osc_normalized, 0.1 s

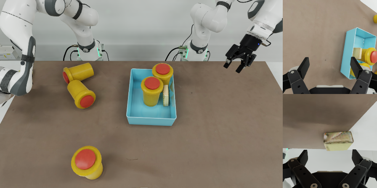R 403 -690 61, -79 -14 -59, 17 -99 1, 88. L 485 402 252, 40 -40 -82, 13 -87 48, 88. Camera 1077 -23 868, -59 1 -81, 0 100 1

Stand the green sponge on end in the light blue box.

[-0.001, -0.003, -0.002, -0.006, 0.000, 0.000, -1.00, 0.011, 0.035, -0.017, -0.007, 0.012, -0.005, -1.00]
